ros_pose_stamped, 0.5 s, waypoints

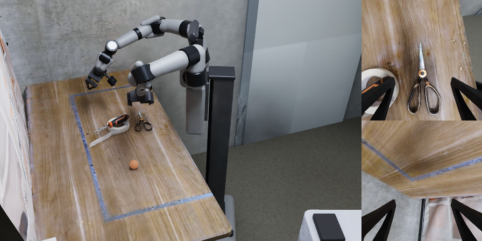R 597 -155 176, 46 -28 -84, 21 96 -20, 89. L 324 -60 109, 11 -48 -87, -97 -23 0, 88. Base. Camera -19 1739 1247, 6 -82 -56, -100 -7 0
right_pose: {position: {x: 0.5969, y: -0.1548, z: 0.1755}, orientation: {x: 0.079, y: 0.956, z: -0.124, w: 0.253}}
right_gripper: {position: 0.0892}
left_pose: {position: {x: 0.3236, y: -0.0604, z: 0.1093}, orientation: {x: 0.758, y: -0.601, z: 0.199, w: 0.156}}
left_gripper: {position: 0.0884}
base: {forward: 0.0000, left: 0.0000, turn_left: 0.000}

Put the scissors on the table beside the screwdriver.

right_pose: {position: {x: 0.5969, y: -0.1546, z: 0.1755}, orientation: {x: 0.081, y: 0.956, z: -0.124, w: 0.253}}
right_gripper: {position: 0.0896}
left_pose: {position: {x: 0.3228, y: -0.0589, z: 0.1117}, orientation: {x: 0.758, y: -0.601, z: 0.199, w: 0.155}}
left_gripper: {position: 0.0900}
